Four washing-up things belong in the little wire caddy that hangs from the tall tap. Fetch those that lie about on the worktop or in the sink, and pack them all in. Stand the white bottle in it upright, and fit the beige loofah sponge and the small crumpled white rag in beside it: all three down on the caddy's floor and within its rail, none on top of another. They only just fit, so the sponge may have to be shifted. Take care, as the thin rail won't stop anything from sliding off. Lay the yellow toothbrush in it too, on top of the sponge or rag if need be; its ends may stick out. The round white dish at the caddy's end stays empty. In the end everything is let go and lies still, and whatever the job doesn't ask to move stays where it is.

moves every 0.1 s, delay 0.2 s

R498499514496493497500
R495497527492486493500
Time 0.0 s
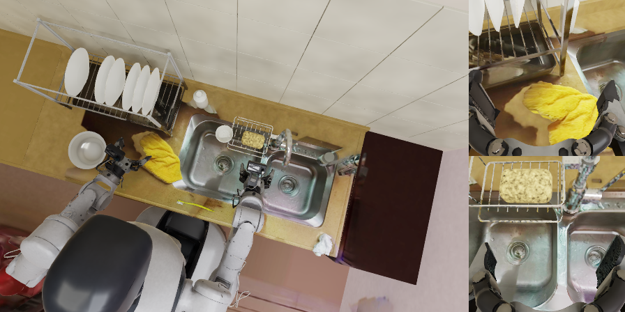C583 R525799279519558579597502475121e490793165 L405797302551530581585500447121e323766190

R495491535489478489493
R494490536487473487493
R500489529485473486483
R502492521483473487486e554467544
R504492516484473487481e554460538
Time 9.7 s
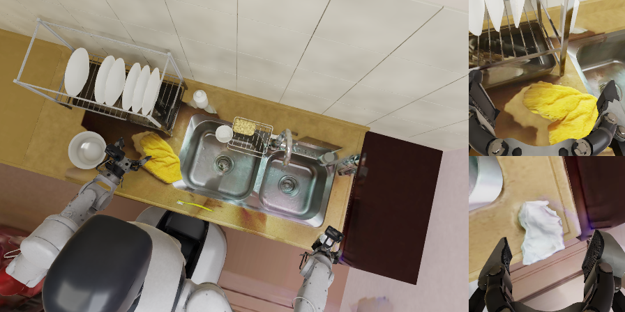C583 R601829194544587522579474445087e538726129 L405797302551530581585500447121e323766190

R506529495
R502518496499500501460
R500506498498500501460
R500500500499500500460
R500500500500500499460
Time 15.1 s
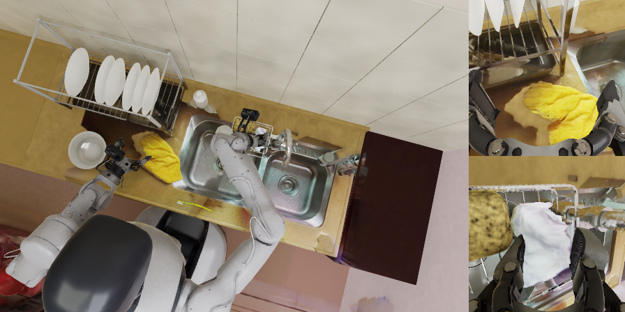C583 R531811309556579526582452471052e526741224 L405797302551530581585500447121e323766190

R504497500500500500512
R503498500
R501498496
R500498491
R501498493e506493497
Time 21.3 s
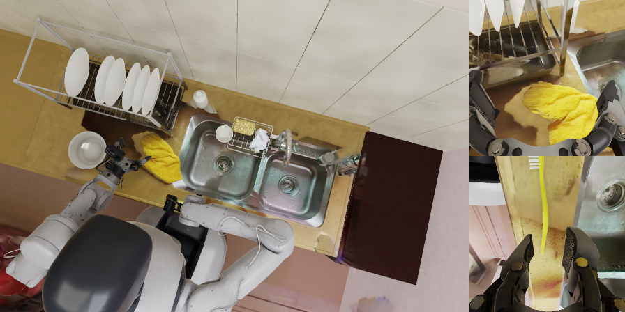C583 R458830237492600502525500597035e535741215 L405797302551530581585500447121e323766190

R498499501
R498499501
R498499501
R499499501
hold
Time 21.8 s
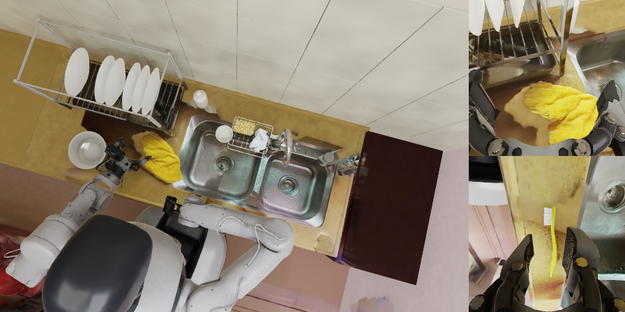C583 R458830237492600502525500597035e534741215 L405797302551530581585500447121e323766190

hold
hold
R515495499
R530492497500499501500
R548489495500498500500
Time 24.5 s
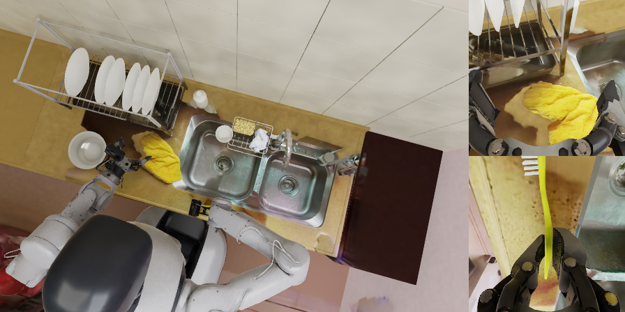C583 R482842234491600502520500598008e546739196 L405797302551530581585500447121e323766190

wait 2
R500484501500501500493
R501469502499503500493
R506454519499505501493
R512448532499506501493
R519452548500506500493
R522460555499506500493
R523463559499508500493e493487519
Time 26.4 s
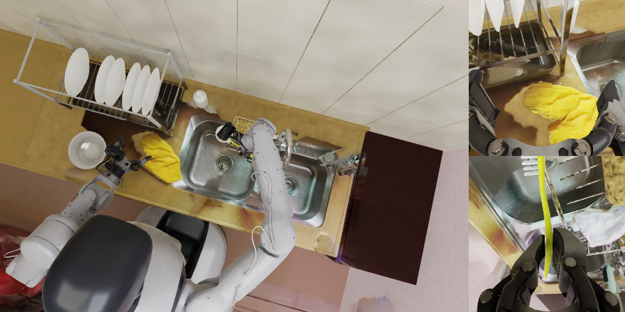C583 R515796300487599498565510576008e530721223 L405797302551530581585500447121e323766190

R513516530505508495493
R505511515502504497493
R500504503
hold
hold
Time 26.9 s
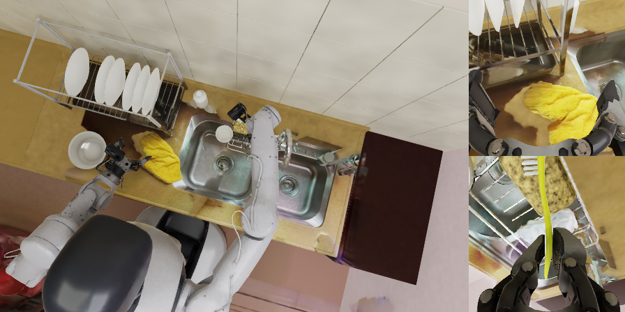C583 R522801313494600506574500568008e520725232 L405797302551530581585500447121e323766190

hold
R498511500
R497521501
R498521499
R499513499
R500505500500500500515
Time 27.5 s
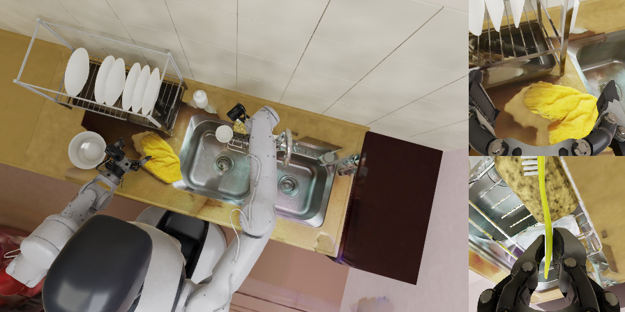C583 R521806313494600506573500568008e518727232 L405797302551530581585500447121e323766190

R500502500500500500515
R500501500500500500511
hold
hold
hold
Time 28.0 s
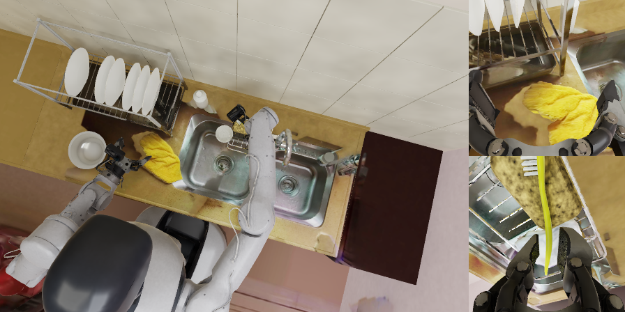C583 R521807313494600506574500568021e518727232 L405797302551530581585500447121e324767191

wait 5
R500486500 L514502504498499502495
R500472500 L528504507496498504495
R500464502506507502500 L548501499495497504489
R500465501512514503500 L559503489493496505491
R502478494514516505500 L569499490493499504486
R502490491516518505500 L570497498493501504490
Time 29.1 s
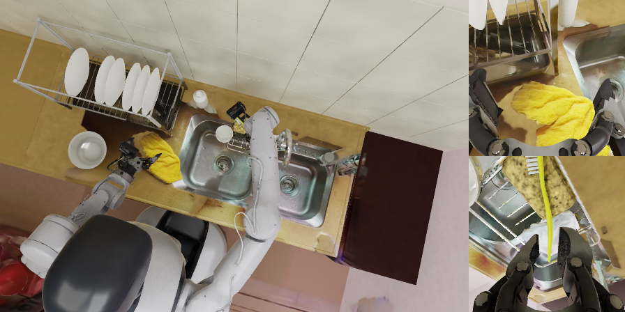C583 R520797314494599514581497559021e526723226 L421800301542542580588504452109e335777199

R503500485517519506500 L566494515494501503486
R502502480518519508500 L561492528495501502490
R504505475520520509500 L549497543498497501487
R503508471521519508500 L540503552501494501492
R503510464522520506500 L529508559500491501495
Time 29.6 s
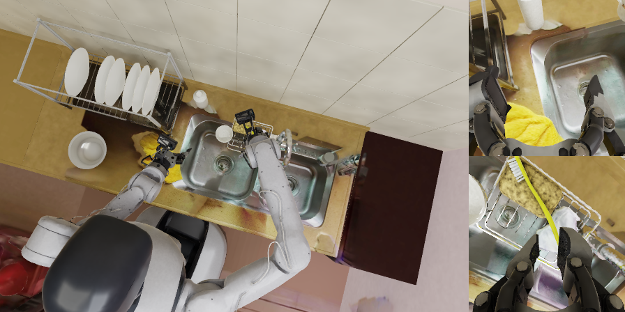C583 R521795308495587550597492524021e544723203 L451801310538553575588504452089e365789217

R503511459522521505500 L522507562499489500500
R504511451518520505500 L514503565497487499500
R506510445514520506500 L509499565494486499500
R505506453509515505500e500514455 L506497564493485499500
R502505461505510503500e498509465 L506499561492486499500e534462555
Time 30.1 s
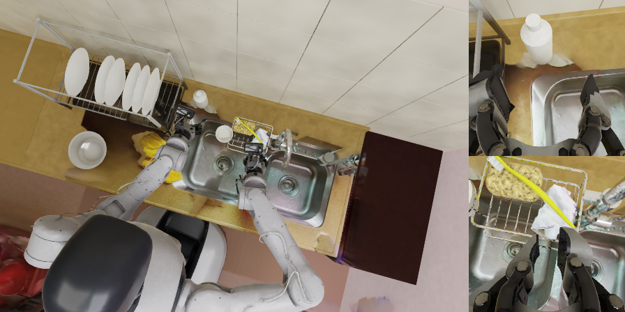C583 R524798289514561578599499483021e551732177 L461805341521558579596503472084e389784238

R502501479503506502500 L508506545494491499500e522467545
R500503491 L508510534498495500500
L504510515
L502503503
hold
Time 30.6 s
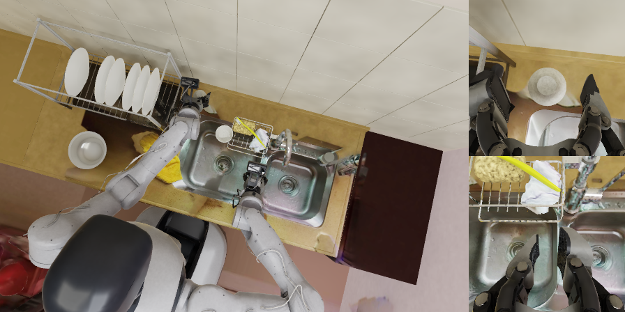C583 R524799279519558579597503475021e551735166 L464809361510564576599501486084e402771255

hold
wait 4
L499511502
L499522503
L498529500
L500528499
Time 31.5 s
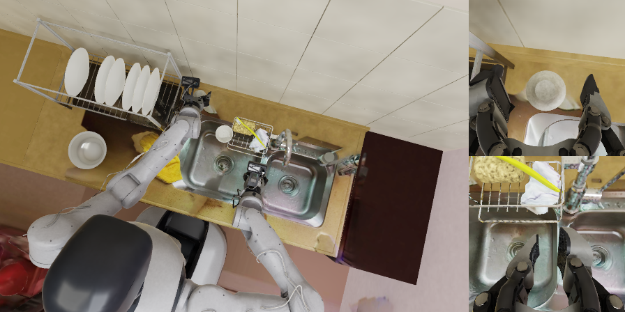C583 R525799279519558579597503474021e551735166 L464813362510564576599500487084e403770256

L500527499
L500527499e500495507
L500516499499500500460e498496507
L498504501500500502460
L500498502500500501460
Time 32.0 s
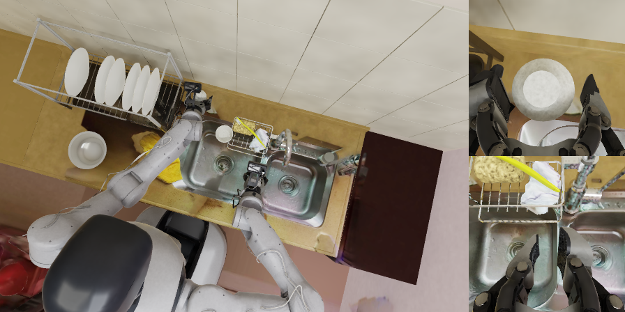C583 R525799279519558579597503474021e551735166 L464825362510565575599500487071e403769257

L500498501500500500460
L500498501501500500460
L500498501501500500460
hold
hold
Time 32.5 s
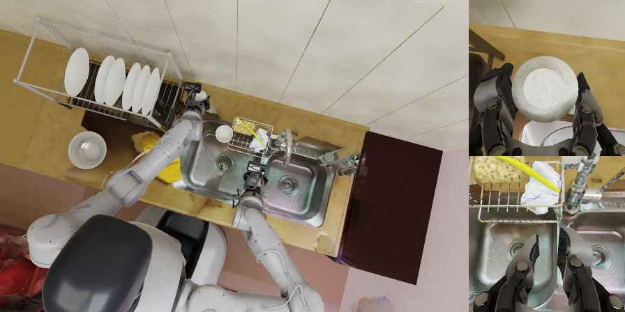C583 R525799279519558579597503474021e551735166 L464825362510565576599500487065e403769258

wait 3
L501483500499503501490
L502467500499505503490
L512447501499513508490
L522441497497521513490
L530436491498524510490
L534441481496524506490
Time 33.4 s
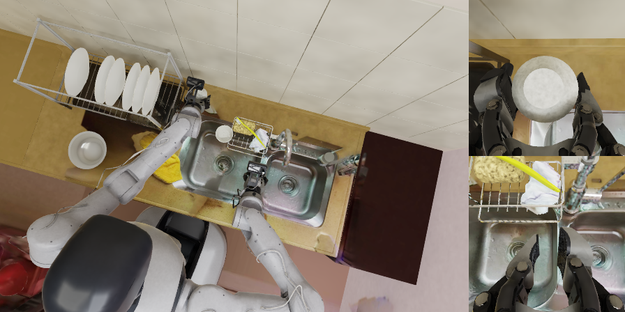C583 R525799279519558579597503474021e551735166 L468809360515571569594511468065e400768261

L534451468494523499490
L533454462495523493490e492498507
L531454461496527493490e491496509
L528452464499532497490
L529456462501533495490
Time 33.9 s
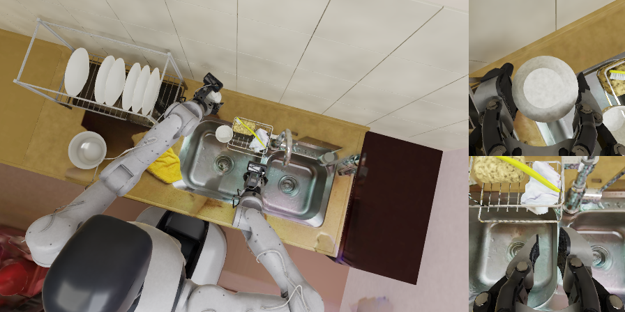C583 R525799279519558579597503474021e551735166 L486784342545576548568506427065e399763267

L528464458500532492490
L531495455499527493490
L535517455500521493490e498508494
L536533453498518495490e500510491
L532535458499515496490
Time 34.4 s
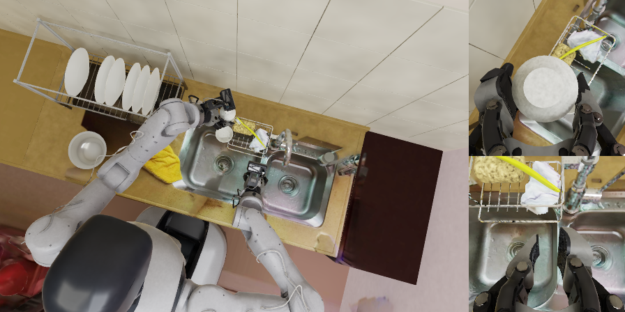C583 R525799279519558579597503474021e551735166 L503773319572568517521502402065e398761269

L525527469499511497490
L518521476499508498490
L509510490499503499490
L503504495
hold
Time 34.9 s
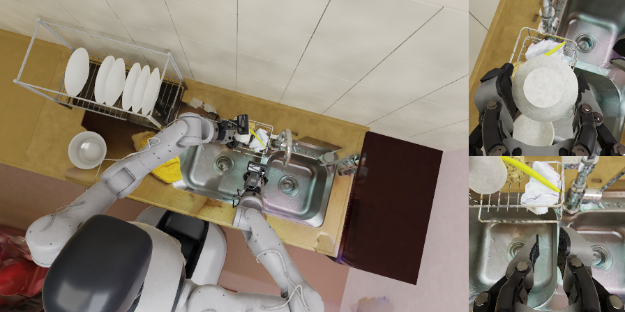C583 R525799279519558579597503474021e551735166 L513786306576565503504500400065e400764265

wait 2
L501512501
L501524503
L499532502
L499532500
L499523500
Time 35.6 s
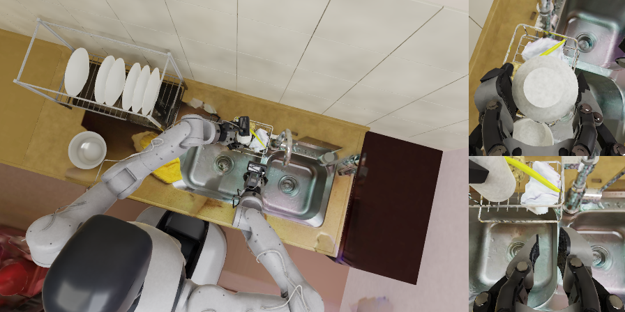C583 R525799279519558579597503474021e551735166 L514793306577564503504500400065e400765264

L499515500
L500506500500500500514
L499503500500500500514
L500500500500500500512
hold
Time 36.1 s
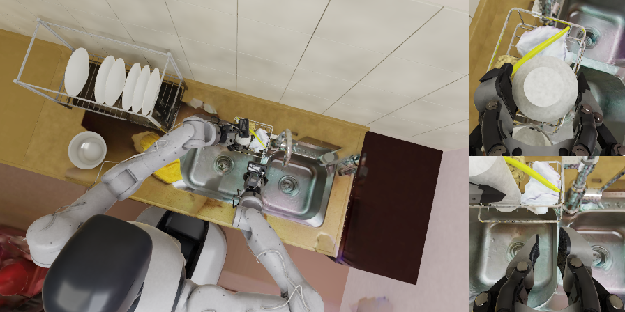C583 R525799279519558579597503474021e551735166 L514799306577564503504500400075e399766263

L499502500
L499502500
L499502500
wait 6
L489490500500500500509
L479481500500500500509
L472469501500500498515
L467464499500500499510
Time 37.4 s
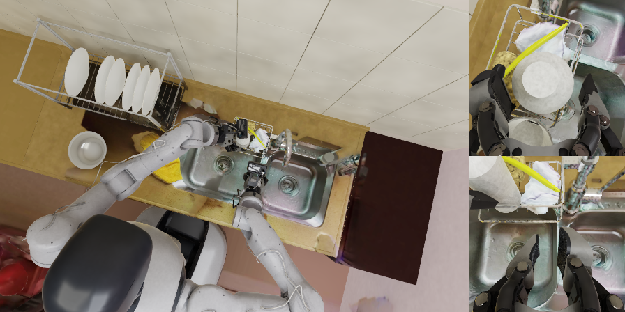C583 R525799279519558579597503474021e551735166 L509796306576565503504500400085e396768264

L471468501500500499506
L477474500
L488486500
L497494501
hold
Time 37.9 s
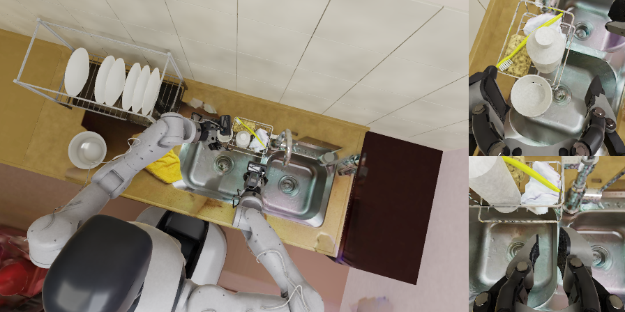C583 R525799279519558579597503474021e551735166 L497783306576565503504500400095e388771264

hold
hold
hold
hold
hold
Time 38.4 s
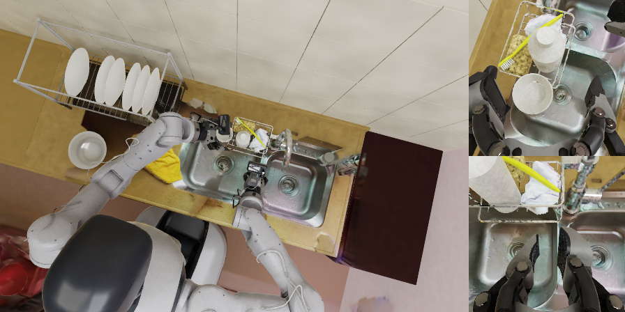C583 R525799279519558579597503474021e551735166 L497783306576565502504500400095e388771265

hold
hold
hold
hold
hold
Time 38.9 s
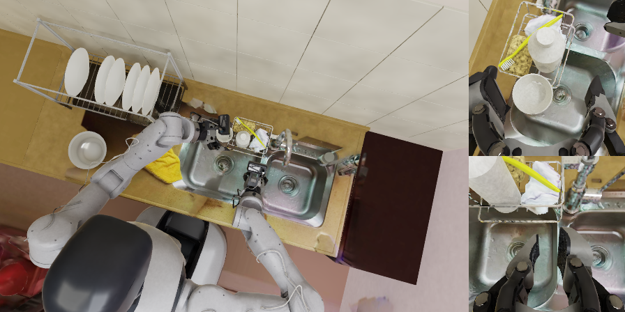C583 R525799279519558579597503474021e551735166 L497783306576565502504500400095e388771265

hold
hold
hold
hold
hold
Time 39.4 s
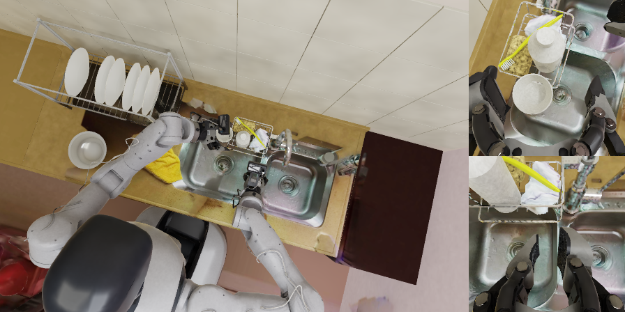C583 R525799279519558579597503474021e551735166 L497783306576565502504500400095e388771265

done
